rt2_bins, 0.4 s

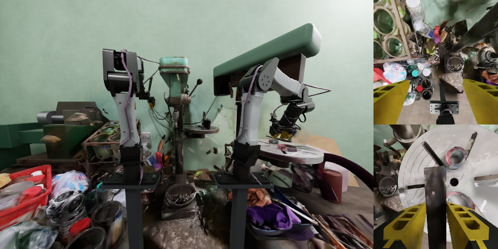R 170 -502 515, 45 0 -89, -12 -99 -6, 34. L 276 272 680, 46 2 -89, 3 -100 -1, 94. Camera -416 2 655, 99 0 -12, 0 -100 0

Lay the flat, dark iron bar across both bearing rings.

0 145 103 118 128 129 113 230 128 128 128 128 128 128 0
